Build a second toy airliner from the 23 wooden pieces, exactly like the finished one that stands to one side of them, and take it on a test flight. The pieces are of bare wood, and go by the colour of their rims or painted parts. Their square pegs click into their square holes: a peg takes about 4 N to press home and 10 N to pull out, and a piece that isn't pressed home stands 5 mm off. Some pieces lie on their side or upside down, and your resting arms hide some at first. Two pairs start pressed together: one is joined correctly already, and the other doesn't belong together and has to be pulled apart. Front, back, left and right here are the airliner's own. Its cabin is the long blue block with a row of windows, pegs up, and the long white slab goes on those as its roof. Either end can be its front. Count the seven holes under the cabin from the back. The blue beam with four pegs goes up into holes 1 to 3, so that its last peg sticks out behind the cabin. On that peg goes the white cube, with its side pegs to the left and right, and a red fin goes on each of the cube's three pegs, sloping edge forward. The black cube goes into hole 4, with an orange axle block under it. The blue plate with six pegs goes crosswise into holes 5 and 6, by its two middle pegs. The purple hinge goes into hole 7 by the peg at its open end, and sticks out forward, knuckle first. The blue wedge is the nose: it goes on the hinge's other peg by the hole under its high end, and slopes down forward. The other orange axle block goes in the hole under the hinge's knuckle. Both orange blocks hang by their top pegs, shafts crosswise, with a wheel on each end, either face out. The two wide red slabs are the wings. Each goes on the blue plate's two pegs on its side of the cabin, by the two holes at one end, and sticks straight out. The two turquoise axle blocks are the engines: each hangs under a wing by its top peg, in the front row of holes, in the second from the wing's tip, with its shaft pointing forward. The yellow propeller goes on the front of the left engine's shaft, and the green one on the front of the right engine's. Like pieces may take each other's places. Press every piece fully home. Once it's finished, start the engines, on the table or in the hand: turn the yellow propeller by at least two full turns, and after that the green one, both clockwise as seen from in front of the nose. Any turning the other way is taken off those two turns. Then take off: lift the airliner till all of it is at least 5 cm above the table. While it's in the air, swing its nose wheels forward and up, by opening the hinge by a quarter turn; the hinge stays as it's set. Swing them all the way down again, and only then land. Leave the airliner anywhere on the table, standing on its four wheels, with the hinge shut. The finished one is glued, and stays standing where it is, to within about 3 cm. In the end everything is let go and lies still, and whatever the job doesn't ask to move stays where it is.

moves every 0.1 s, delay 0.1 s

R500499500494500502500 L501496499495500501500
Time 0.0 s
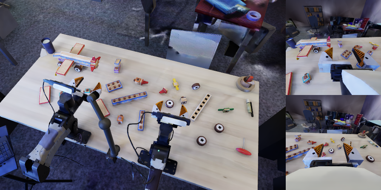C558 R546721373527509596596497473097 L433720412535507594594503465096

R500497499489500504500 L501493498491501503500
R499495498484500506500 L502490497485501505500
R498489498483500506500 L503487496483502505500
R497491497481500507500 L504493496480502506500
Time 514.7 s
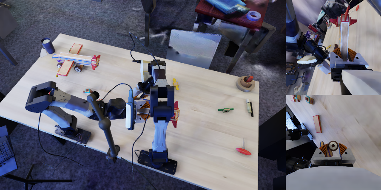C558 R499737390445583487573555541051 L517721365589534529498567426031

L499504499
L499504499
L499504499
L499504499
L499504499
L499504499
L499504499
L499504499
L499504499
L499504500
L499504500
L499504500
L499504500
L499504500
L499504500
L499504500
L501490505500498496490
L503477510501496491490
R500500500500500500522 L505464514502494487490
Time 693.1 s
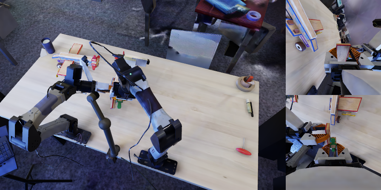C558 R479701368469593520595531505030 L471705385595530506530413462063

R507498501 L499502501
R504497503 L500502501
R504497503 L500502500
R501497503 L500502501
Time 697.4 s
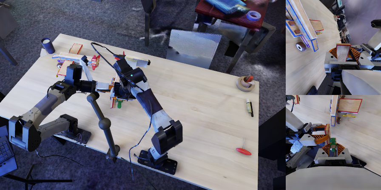C558 R479703369467592521594533505030 L471705386595530507531413462063

R498516507500502494490 L506466474502515487490
R499517507502503496490 L506464472503516487490
R499518507502502496490 L506463472503516486490
R499519508501501498490 L506461470503517486490
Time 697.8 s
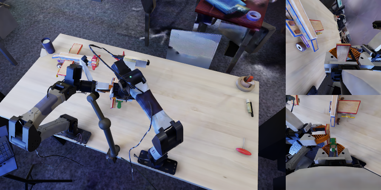C558 R479703369469592525595531505030 L471705386595530507531413462063

R499520509499499500490 L507459468502518485490
R499520508 L506459468502518485490
R498520508494497500490 L506459468501518485490
R497519508491496500490 L506459468500518485490
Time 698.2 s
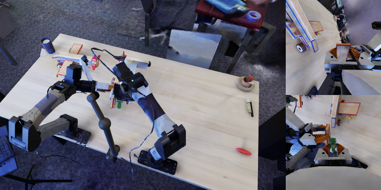C558 R479703369467590528594533506030 L471705386595530507530414460063

R497520508489496497490 L506457466500519485490
R496520508489497494490 L506455464500520484490
R497519507490498493490 L506454463501521484490
R500500500500500500490 L500500500500500500490
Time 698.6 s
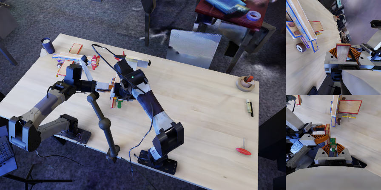C558 R479703369466591523594533506030 L471705386595530507530413461063

R500500500500500500490 L500500500500500500490
R500502501 L501498498
R500502501 L501497498
R500502501 L501497498
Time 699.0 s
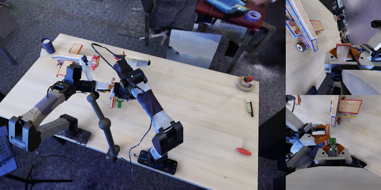C558 R479703370466591523594533506030 L471705386595530508531413462063

R501499500 L501497498
R502497498 L501497498
R502496498 L501497498
R502494497 L501498498
R502492495499500500490 L501498498
R502492495
R501494496
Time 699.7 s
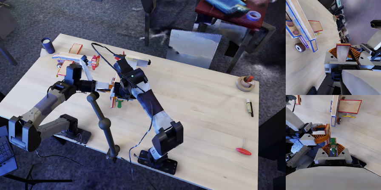C558 R479702369466591523594533506030 L472704386595529507529413461063

R501494497
R501495497 L499502500
R501495497 L499502500
R501495497 L499502500
R501496498 L499503500
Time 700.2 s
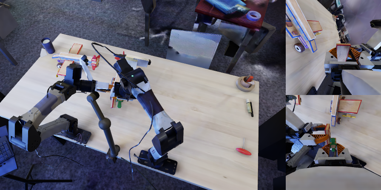C558 R479701369466591522594533505030 L472703385596528506528413461063

R501498498 L499504501
R500500500 L499506501
L499506502
L499506502
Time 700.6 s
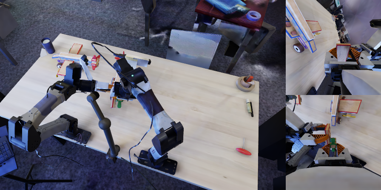C558 R479700368466592522594533505030 L472703385596528506528412460063

L499506501
L499506501
R498500499500499501522 L500499500501500500490
R495501498499499502522 L502493498502502498490
R499491496499499502520 L501490504504502500490
R503482493 L499487510507501502490
R508490496504498498500 L496489521512500506490
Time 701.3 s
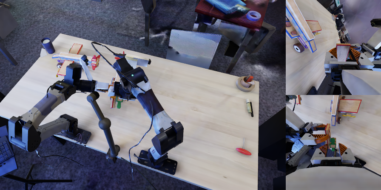C558 R479699368466591522594533505051 L472703385596529505528413459063

R513505500508498493500 L493492529516500510490
R514524504510498487500 L489502535518500514490
R513531511512498485500 L486509537519501518490
R508532518513498484500 L484513534520503520490
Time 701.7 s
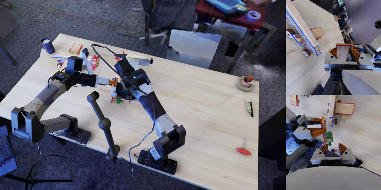C558 R484700368474593527596526507051 L471701393593537507535422449063

R506532524515498484500 L483515532520504521490
R505531527516498484500 L481517529519506522490
R504531528517498484500 L480518527518507522490
R504529529518499483500 L480518525517509522490
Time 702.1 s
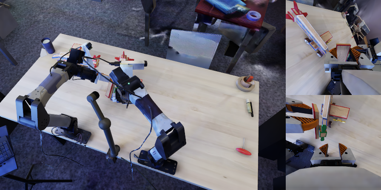C558 R487712372490593536599507511051 L467705402585552511545440434063

R503529529518499483500 L480519523515510523490
R502530530519499482500 L480518521514512523490
R502532530519499481500 L479518521513513523490
R502531529520499480500 L479518519512514523490
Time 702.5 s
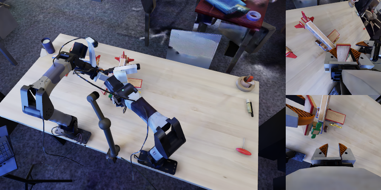C558 R488721378505587549598488512051 L463710409574567510547460421063

R501528528521499480500 L479518517511514523490
R501524526522499480500 L479518516509515523490
R500522524522499481500 L480517515508516522490
R500519521523499481500 L481517514507517522490
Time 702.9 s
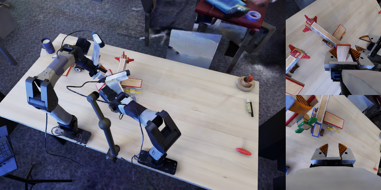C558 R488732384520576562593466512051 L458714415560579508541478411063

R500516519523499481500 L483517512507518522490
R500514516524499481500 L485517511506519522490
R500511514524499481500 L485516511505519522490
R500509510525500482500 L486517512505518523490
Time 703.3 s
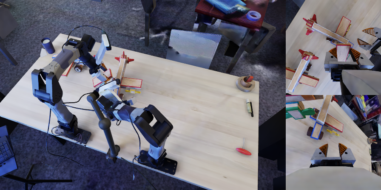C558 R488739388531558575584446507051 L455719419545589505527492404063

R499506508525501482500 L487517512504518523490
R498504505525502483500 L488518512504518523490
R498503503525503483500 L489518514504518522490
R501499500520503489500 L492521513503518522490
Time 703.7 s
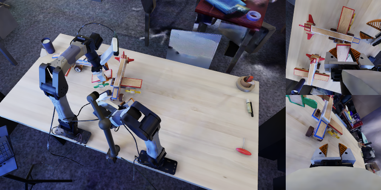C558 R486745391539536585572431496051 L454724424529596503508501400063

R503494499514503494500 L495521512503516521490
R504490499509503498500 L496518510502513518490
R504492498506502499500 L496516506501508513490
R504496497504501499500 L495513504501503509490
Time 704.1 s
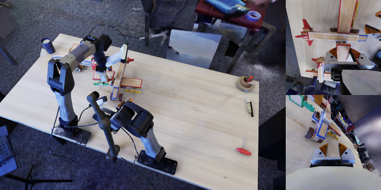C558 R486745391542523588568428487051 L456730427514599503490504401063

R503497497503501499500 L496511503501501507490
R504499496 L497512501500500506490
R503501496 L498515500499500506490
R503502497 L498518499498499506490
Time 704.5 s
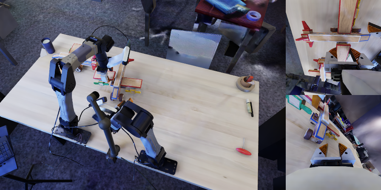C558 R486743391543520588567428484051 L456731428511599504487506401063

R502502498 L497519498498499506490
L496517498498499506490
L495513498498499505490
L494511499498498505490
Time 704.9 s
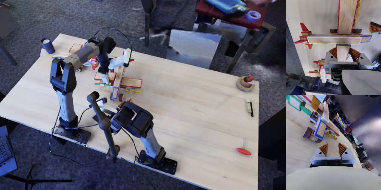C558 R487744391543520588566427484051 L457733428510599504485506401063

L494510499498498505490
L494510498498498505490
L494510498498498505490
L495509498498498504490
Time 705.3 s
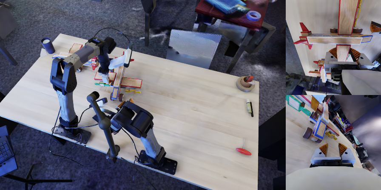C558 R487744391543520588567428483051 L457734428509600504485506401063

L496506498498498503490
L497502499
hold
hold
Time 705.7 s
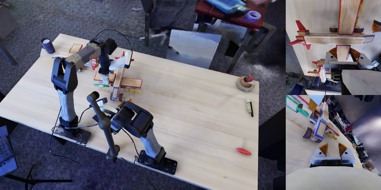C558 R487744391543520588567428483051 L456736428506600503486504401063

hold
hold
hold
hold
hold
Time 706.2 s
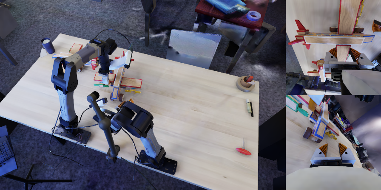C558 R487744391543520588567427484051 L456736428506600503487504401063

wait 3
L501499501
L503500500
L506501498499500501490
L508503497499499501490
L507503497
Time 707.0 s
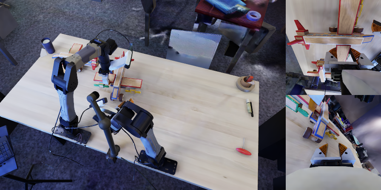C558 R487744391543520588567427484051 L457736427505600502486503401063

L503502498
L502500499
hold
hold
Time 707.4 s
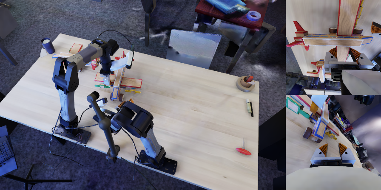C558 R487744391543520588567427484051 L457737427504600502487502401063

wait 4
L502501500
L502500500
L502503500499500500490
L502506500498500501490
L502508500
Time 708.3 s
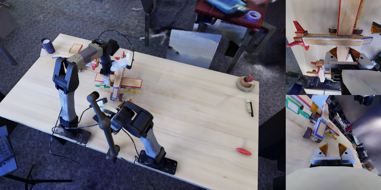C558 R487744391543520588567427484051 L458737427504600501488502401063

L502508499497500501490
L502507499
L502508499497500500490
L502508500499500500490
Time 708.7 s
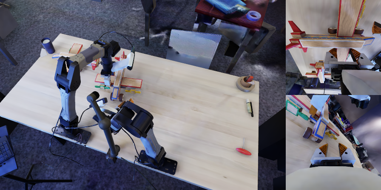C558 R487744391543520588567427484051 L457740426501600499488499401063

L503508500500500499490
L501510499
L500513497498500500490
L499513496
L500500500500500500490
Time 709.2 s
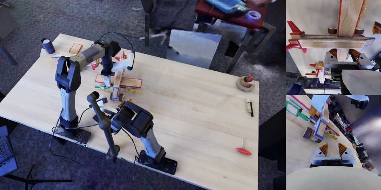C558 R487744391543520588567427484051 L457740427501600499488499401063

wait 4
L501504501
L501507501
L500508500
L499509499
L499510498499500501490
L498511498
L498512498498500502490
L497513497
L497514497497500502490
L496515496497500503490
L496516496497500503490
L495517496497500503490
L495517495496500503490
L495518495496500503490
L495518494496500504490
L494519494496500504490
L494520494495500504490
L494520494495500504490
L494520494495500504490
L493520494495500504490
L493520493495500504490
L493520493495500504490
L493520493495500504490
L493521493495500504490
L493521493495500504490
L492521493495500504490
L492521492494500505490
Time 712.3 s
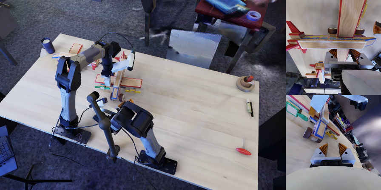C558 R487744391543520588567427484051 L457741427500600499488499401063

L492521492494500505490
L492521492494500505490
L492521493494500505490
L492521493494500505490
L492522493494500505490
L492522493494500505490
L492522492494500505490
L492523492494500505490
L491523492494500505490
L491523492494500505490
L491524491493500505490
L490524491493500506490
L490524491493500506490
L490525491493500506490
L491524492493500505490
L491524491493500505490
L491524492493500505490
L491525492493500505490
L491524491493500505490
L491524491493500506490
L491525491493500506490
L491524492493500505490
L491524492493500505490
L491524492493500505490
L491524491493500505490
L496512496497500503490
L500500502500500500490
hold
L500502501
L499505500
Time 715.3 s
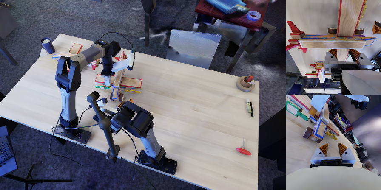C558 R487744391543520588567427484051 L457740427500600499488499401063

L499505500
L499505500
L499505500
L499505500
L499505500
L499508500
L499510500
L499511500
L498512499
L498513499
L498514498498500501490
L497514498
L497515498
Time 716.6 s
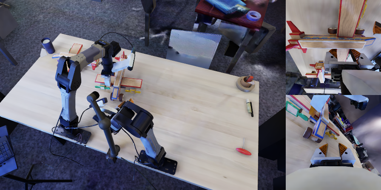C558 R487744391543520588567427484051 L457741427500600499488499401063

L496516497497500502490
L496516497497500502490
L496517497497500502490
L496517496497500503490
L495518496497500503490
L495519496496500503490
L495519496496500503490
L495519495496500503490
L495520495496500503490
L494520495496500503490
L494520495496500504490
L494520495496500504490
L494520495495500504490
L494520495495500504490
L494520494495500504490
